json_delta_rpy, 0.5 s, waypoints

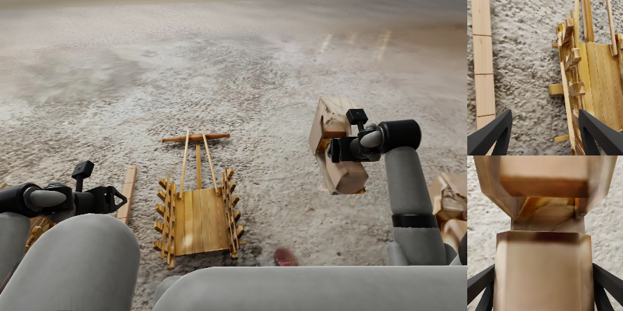R 553 -275 268, 60 4 -80, 5 -100 -1, 80. L 419 394 204, 53 -29 -80, 7 -92 38, 59. Base. Camera 64 60 770, 69 -1 -72, -1 -100 0

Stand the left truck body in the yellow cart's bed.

{"right": {"position": {"x": 0.3, "y": -0.5, "z": 1.2}, "rotation": {"roll": -0.1, "pitch": -0.1, "yaw": -0.1}, "grip": 0.43}, "left": {"position": {"x": -0.3, "y": -0.1, "z": 0.0}, "rotation": {"roll": 0.0, "pitch": 0.0, "yaw": 0.1}, "grip": 0.67}, "base": {"forward": -10.6, "left": 9.3, "turn_left": 0.0}}
